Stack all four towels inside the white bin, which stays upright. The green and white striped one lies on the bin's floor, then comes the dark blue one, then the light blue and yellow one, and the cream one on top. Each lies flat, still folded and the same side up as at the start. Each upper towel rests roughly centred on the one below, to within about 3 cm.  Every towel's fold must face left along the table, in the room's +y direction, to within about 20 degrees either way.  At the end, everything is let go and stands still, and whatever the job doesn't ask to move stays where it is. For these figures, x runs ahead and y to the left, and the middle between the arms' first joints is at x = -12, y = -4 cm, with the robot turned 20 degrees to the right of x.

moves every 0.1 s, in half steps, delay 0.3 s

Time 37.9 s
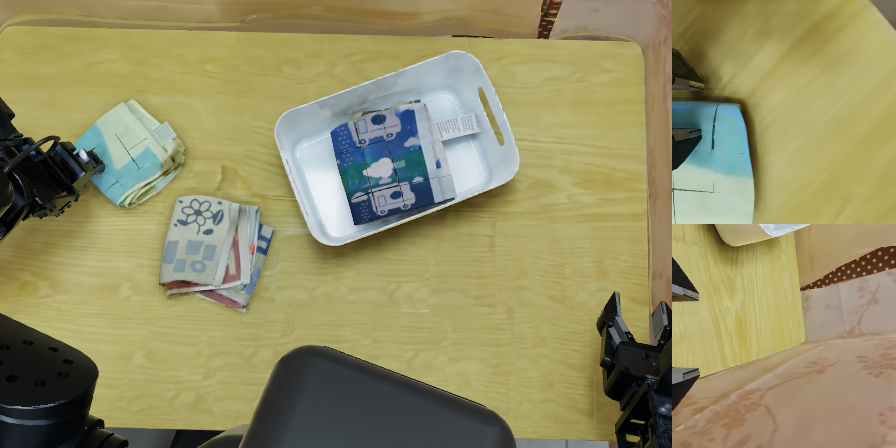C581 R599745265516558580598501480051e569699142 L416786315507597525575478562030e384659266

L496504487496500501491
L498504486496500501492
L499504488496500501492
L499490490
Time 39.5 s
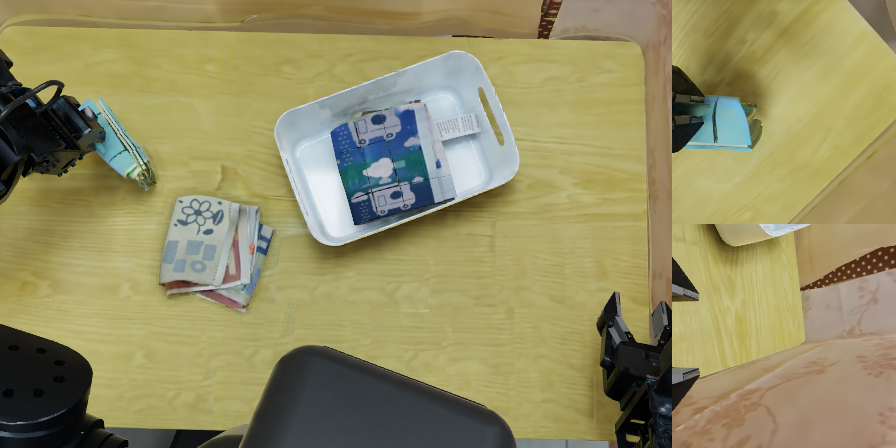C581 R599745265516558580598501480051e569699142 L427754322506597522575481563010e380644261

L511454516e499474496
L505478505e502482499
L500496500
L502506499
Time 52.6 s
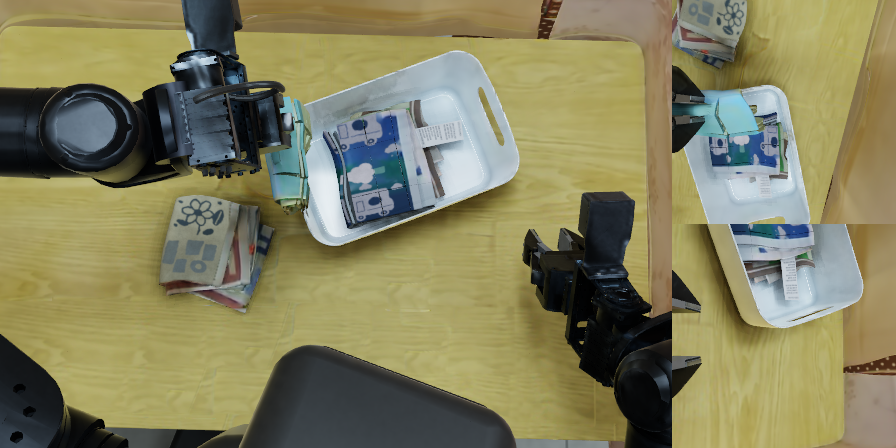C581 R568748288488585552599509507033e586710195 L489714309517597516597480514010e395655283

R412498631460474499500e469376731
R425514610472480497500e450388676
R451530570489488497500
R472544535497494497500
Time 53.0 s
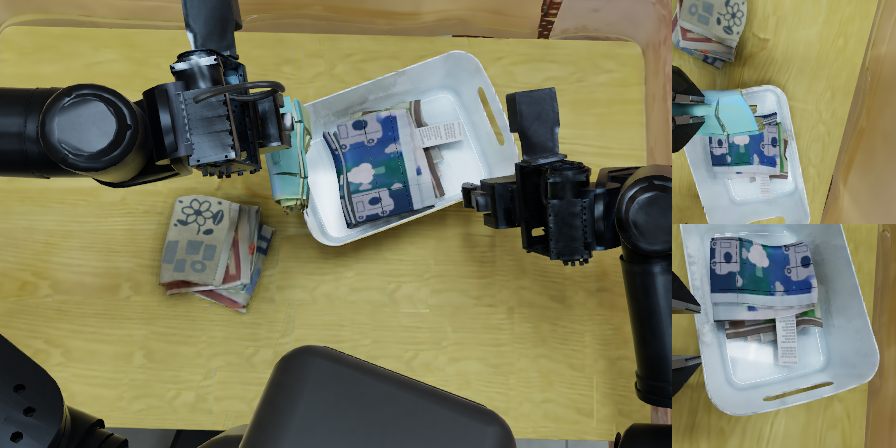C581 R549751307475595520595521521033e590698229 L489714309517597516597480514010e395655283

R485542513
R489528505e502482514
R495512504e507482510
R511506501
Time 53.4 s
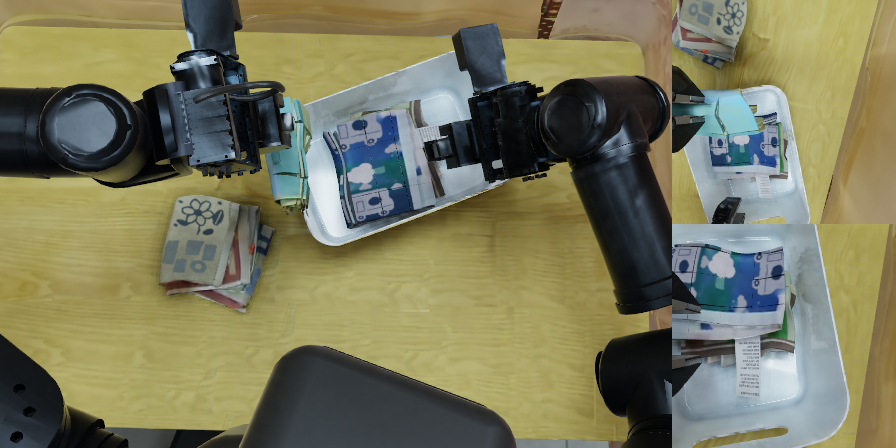C581 R541759316475596513594521525033e584687246 L489714309517597516597480514010e395655283

R507500502
hold
hold
hold
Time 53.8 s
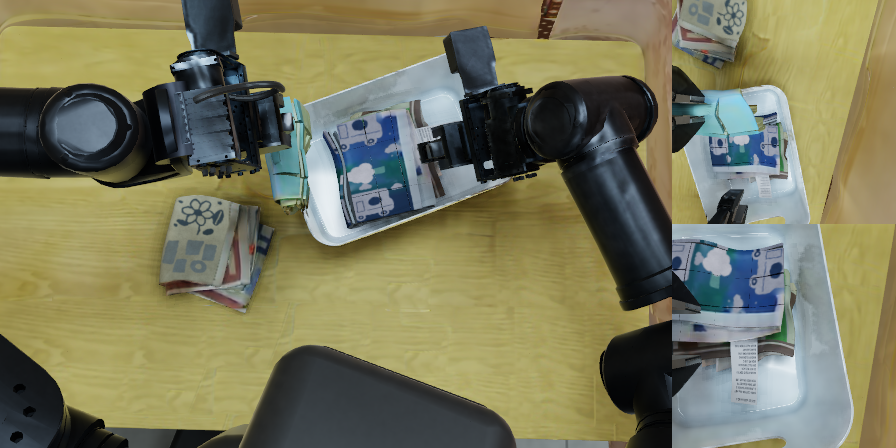C581 R540760317475596513594521526033e584685247 L489714309517597516597480514010e395655283

R499508502
R495522504
R489548505
R481564507e472494518
R480562503e470492519
R491552505
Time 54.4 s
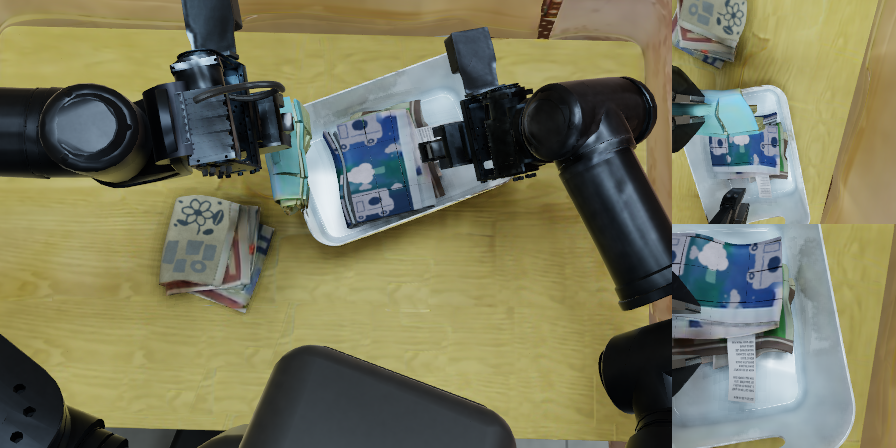C581 R540765318475596514594521525033e583685248 L489714309517597516597480514010e395655283

R493532504
R492520500
R492512502
R494510502
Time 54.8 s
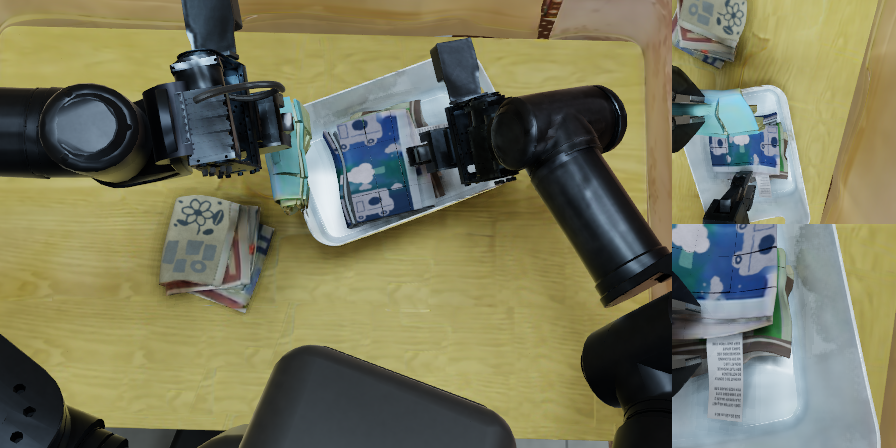C581 R538775319475596514594521525033e578685250 L489714309517597516597480514010e395655283

R496508499
R496506499
R496506499
R496506499
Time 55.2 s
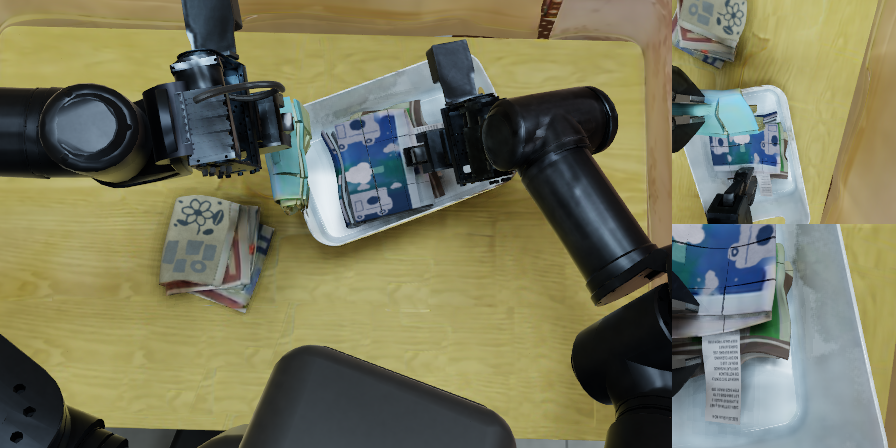C581 R537777320475596514594521525033e576685251 L489714309517597516597480514010e395655283

R498506499
R497506497
R497506497
R497506497
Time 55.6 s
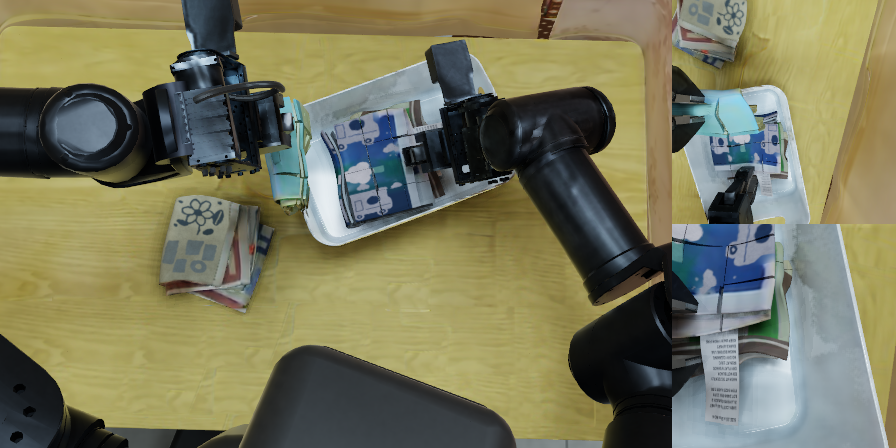C581 R537778320475596514594521525033e576685251 L489714309517597516597480514010e395655283

R497508497498498499468
R497508497498498499468
R502508499499500496479
R503508495499500498491
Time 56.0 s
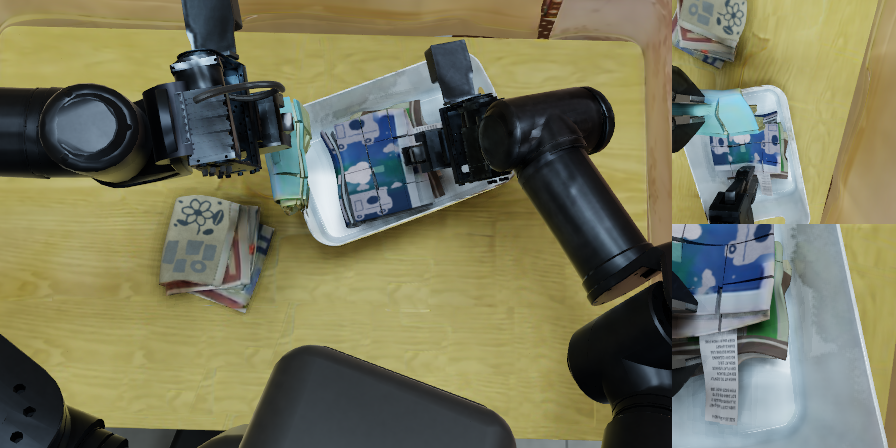C581 R536778320474596513594522525022e575685252 L489714309517597516597480514010e395655283

R503506495499500498491
R503506495499500498491
R503502495
R505496496
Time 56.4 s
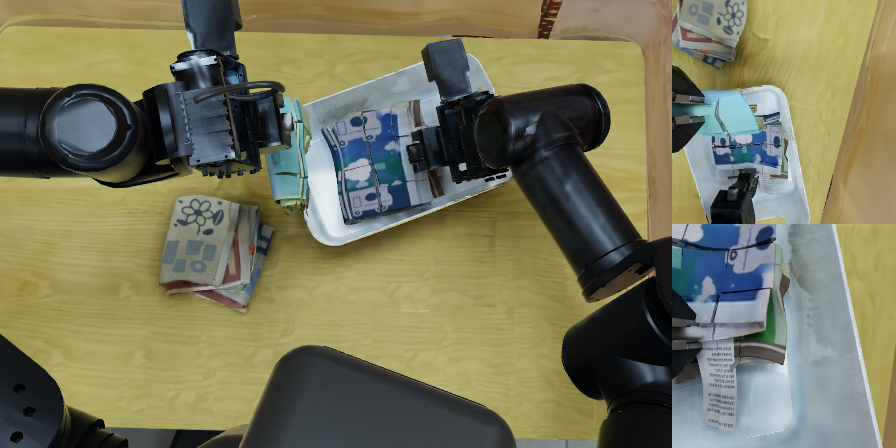C581 R536778320475596513594521526010e574684252 L489714309517597516597480514010e395655283

R513480501
R519466503
R527468513
R528478517
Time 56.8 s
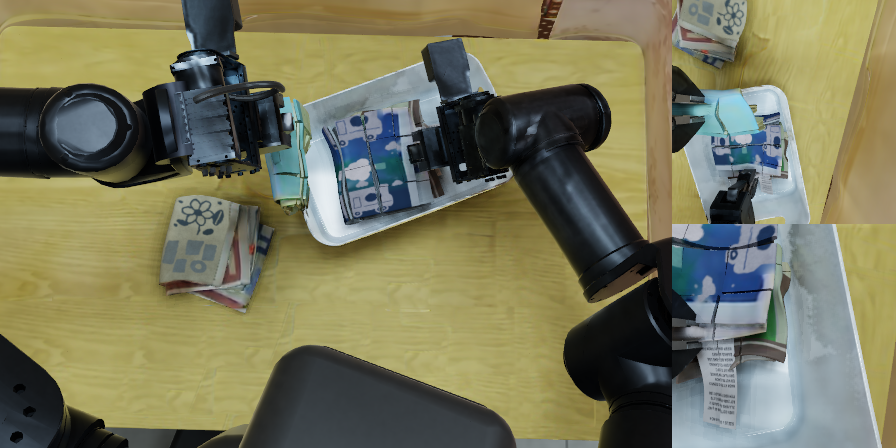C581 R537777320475596513594521526010e575684252 L489714309517597516597480514010e395655283

R522494512
R517508508
R510514507
R504510505
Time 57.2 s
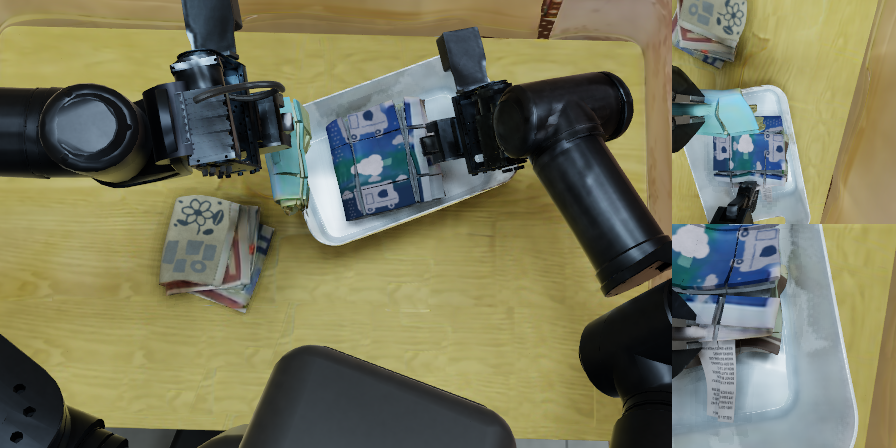C581 R541772322475596513594521525010e577682253 L489714309517597516597480514010e395655283

R501508504
R501510502
R498506501
R496504501
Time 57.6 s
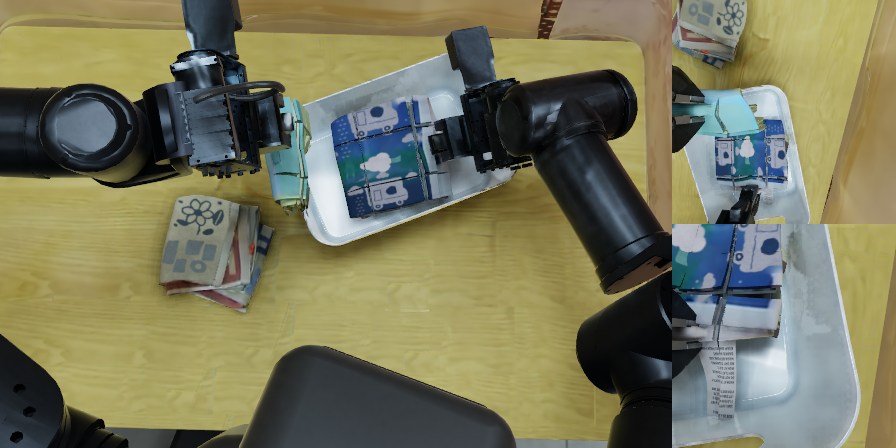C581 R543775323475596513595521525010e576681254 L489714309517597516597480514010e395655283

R494506502
R494508502
R500500500
R500500500
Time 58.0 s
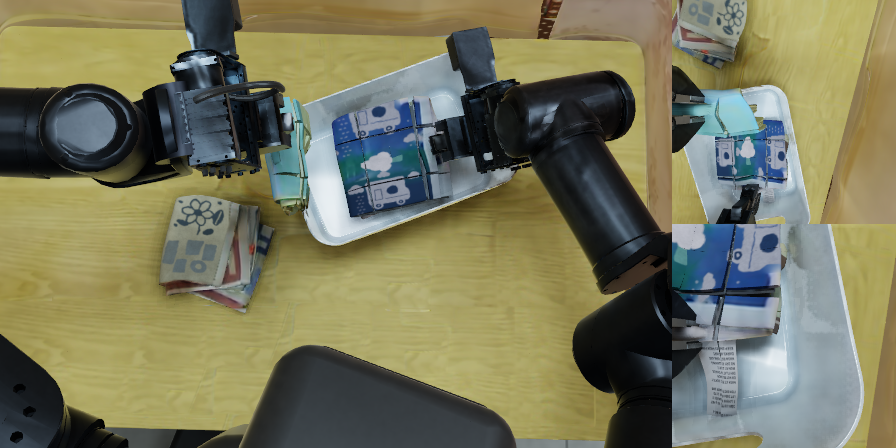C581 R543776323475596513595521525010e575681254 L489714309517597516597480514010e395655283

hold
hold
hold
hold
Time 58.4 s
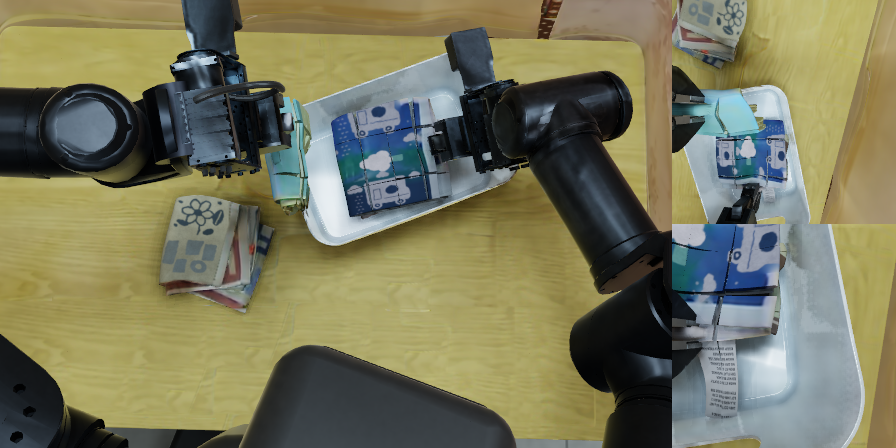C581 R543777323475596513595521525010e575681254 L489714309517597516597480514010e395655283

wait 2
R498486501500500500521
R500472500500500500521
R505440503500500500520
R513418503502502499507
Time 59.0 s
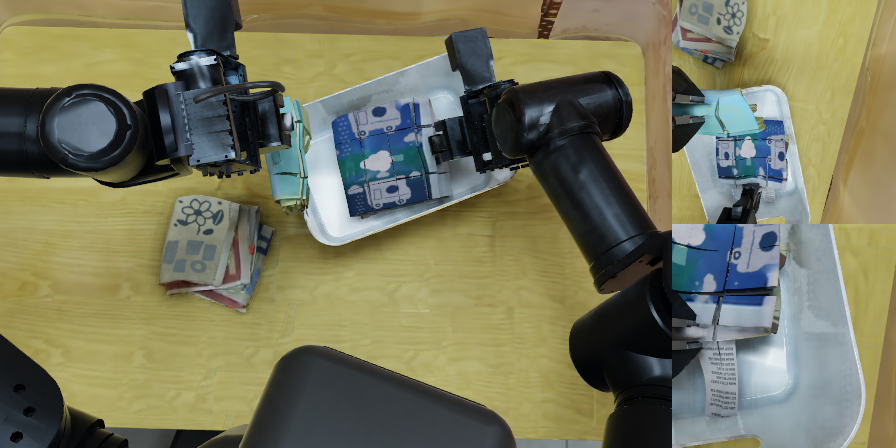C581 R543776323476596513595520525012e576681254 L489714309517597516597480514010e395655283

R537408506504504499506
R564414505503504497505
R599432505507508494507
R618446506508508492505
